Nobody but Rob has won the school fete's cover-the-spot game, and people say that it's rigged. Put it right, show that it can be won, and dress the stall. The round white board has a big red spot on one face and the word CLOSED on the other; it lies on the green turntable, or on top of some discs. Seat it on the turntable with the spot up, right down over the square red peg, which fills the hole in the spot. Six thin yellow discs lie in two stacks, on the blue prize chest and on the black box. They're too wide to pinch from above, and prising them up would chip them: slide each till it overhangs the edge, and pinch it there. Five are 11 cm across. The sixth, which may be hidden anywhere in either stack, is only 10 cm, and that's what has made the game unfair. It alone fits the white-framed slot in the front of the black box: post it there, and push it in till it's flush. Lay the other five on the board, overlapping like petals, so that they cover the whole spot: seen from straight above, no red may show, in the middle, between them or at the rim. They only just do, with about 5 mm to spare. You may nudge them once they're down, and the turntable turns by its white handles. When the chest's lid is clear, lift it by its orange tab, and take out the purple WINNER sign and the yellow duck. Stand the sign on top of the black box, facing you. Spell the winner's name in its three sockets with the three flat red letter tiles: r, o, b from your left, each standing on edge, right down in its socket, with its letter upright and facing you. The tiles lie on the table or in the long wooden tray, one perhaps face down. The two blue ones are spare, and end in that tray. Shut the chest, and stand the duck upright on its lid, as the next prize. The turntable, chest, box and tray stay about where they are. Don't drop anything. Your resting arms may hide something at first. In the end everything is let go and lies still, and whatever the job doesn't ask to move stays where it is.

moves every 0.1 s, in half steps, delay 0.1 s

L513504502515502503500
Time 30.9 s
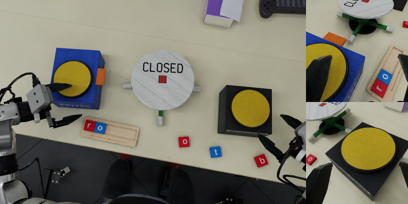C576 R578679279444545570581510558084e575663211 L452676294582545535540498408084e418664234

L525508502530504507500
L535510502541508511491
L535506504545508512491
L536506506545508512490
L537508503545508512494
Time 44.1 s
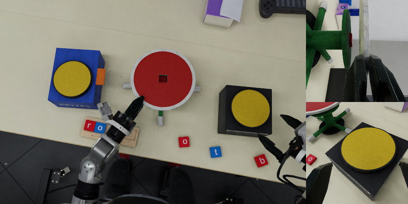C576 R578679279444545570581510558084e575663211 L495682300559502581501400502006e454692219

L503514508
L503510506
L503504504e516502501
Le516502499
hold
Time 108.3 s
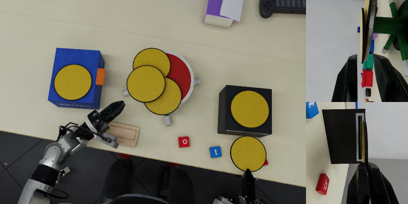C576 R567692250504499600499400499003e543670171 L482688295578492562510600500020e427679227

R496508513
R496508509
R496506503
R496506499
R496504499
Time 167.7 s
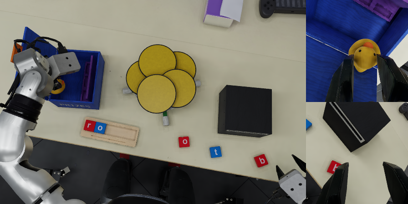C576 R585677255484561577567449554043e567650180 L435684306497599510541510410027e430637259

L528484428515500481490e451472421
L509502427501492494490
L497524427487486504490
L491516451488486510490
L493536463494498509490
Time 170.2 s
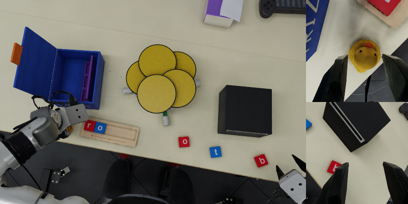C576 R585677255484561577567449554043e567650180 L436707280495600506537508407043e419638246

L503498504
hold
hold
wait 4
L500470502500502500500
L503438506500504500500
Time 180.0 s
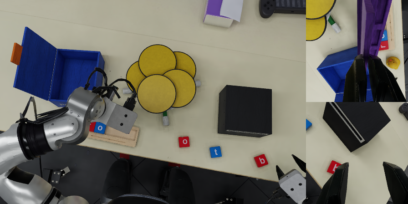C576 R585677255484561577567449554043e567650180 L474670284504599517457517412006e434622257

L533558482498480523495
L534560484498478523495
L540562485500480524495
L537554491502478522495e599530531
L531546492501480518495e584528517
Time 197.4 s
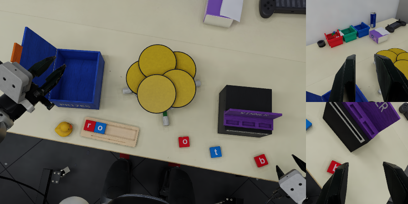C576 R585677255484561577567449554043e567650180 L455629304556520580580510441023e420623221

L418548517495480497500
L421536514501482496500
L421534512503480495500
L423532510503480495500
L423534510501480496500
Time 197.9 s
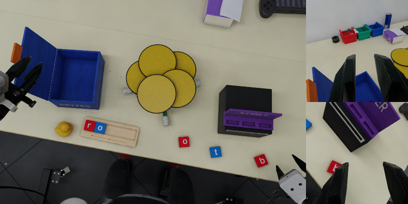C576 R585677255484561577567449554043e567650180 L441635306548517586587507451023e419626220

L423536510501482496500
L425534511503482493500
L425534511503482493500
L426530509503482493500
L446522506503486495500
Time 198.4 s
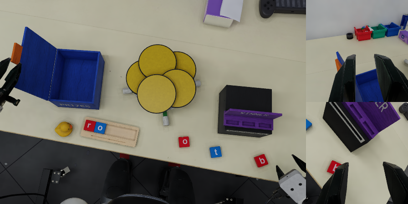C576 R585677255484561577567449554043e567650180 L425642309536513592593504463023e418628222

L462528503502490498500e495516507
L474536501500492498500e495516507
L478546500498494500500
L477552496494494501500
L481534497
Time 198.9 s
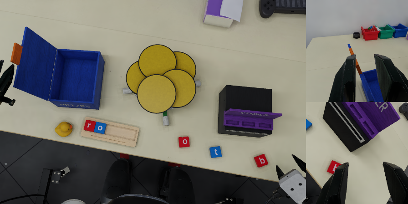C576 R585677255484561577567449554043e567650180 L419648310532511594595503468023e417630225

L484524499
L486522499
L486520499500494500500
L484520499500494500500
L486520499
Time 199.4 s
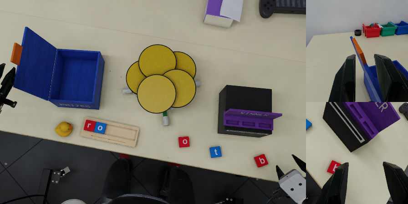C576 R585677255484561577567449554043e567650180 L417652311531510594595503468023e417631227

L487516498
L489508498
L491506497
L493506497
L493506497
L493506497
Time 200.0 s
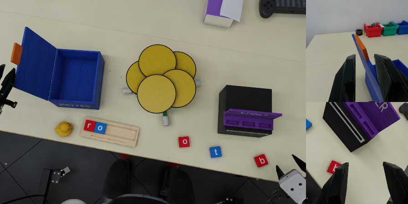C576 R585677255484561577567449554043e567650180 L416654311530510595595503469023e417631228

L494504499
L496502499
hold
hold
hold
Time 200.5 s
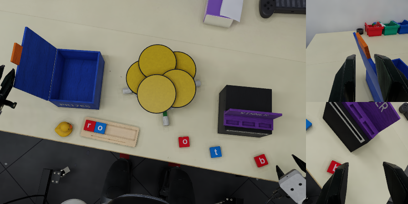C576 R585677255484561577567449554043e567650180 L416654310529511595595503470023e417631228

L504502513
L509504527500500498500
L511504537
L511506537
L504512522
L497512507
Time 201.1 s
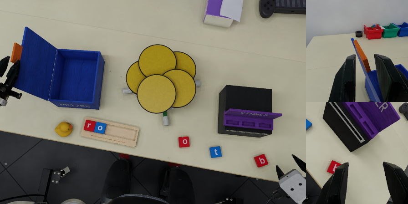C576 R585677255484561577567449554043e567650180 L419654317530509595595503469023e417632233

L496508501
L498506500
hold
L502502502498500498496
hold
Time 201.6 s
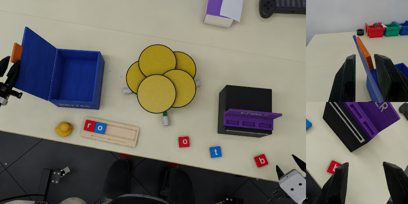C576 R585677255484561577567449554043e567650180 L418655317529511595596502471023e417632233

hold
hold
hold
hold
L522496498500500512500
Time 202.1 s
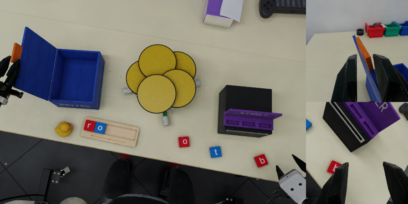C576 R585677255484561577567449554043e567650180 L418655317529511595596502471020e417632233

L544492496500500524500
L568490494500500536500
L582494495498502543500
L593500496498502545500
L591504496500500547500
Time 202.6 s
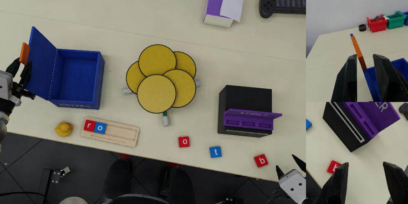C576 R585677255484561577567449554043e567650180 L427655316523518596594520474020e416633228

L586512495502500546500
L584516493502500546500
L582526493502500546500
L576532492502498546500
L570540494504496546500
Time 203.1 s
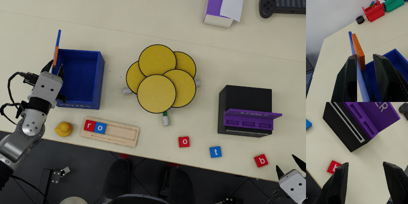C576 R585677255484561577567449554043e567650180 L444660315515524596584547475020e417632231

L562544493504496544500
L554552492504494544500
L546556494504494544500
L537564493504492544500
L526562495505492542500e546542575
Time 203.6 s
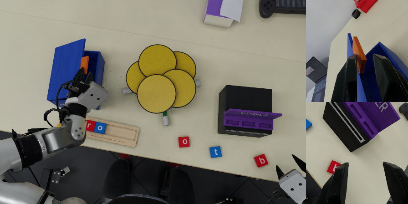C576 R585677255484561577567449554043e567650180 L460673314504527596561576476020e424632250

L508538501507492527500e528536544
L505524505510494523500
L510516508512496522500
L511528504506496523500
L500524502505496519500
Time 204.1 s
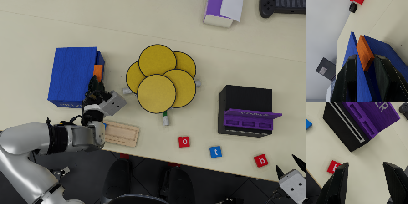C576 R585677255484561577567449554043e567650180 L464684314496524597543588480020e432639262

L496520501503496516500
L496518501504498513500
L498514502502498512500
L500514502502498512500
L500512502502498510500e504524501
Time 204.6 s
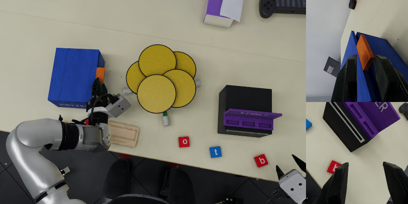C576 R585677255484561577567449554043e567650180 L464690314492522597534592482020e436644266

L500514500502500510500e502526500
L503506504506500509500
L505494507507502505500
L503494504
L500492502
